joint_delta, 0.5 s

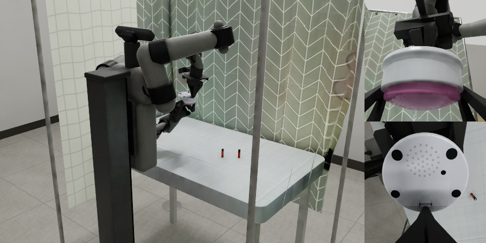R joints -101 43 -79 -118 74 69 -28, 312 -33 307, -3 13 -99, 96 -26 -7, 0. L joints -5 43 -52 -106 75 -48 -78, 321 4 272, -4 -64 76, -100 7 1, 79. Camera -1063 -1126 824, 72 60 -34, 64 -77 0

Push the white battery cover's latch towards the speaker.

R479515488488486479481500 L500501500501502503500488
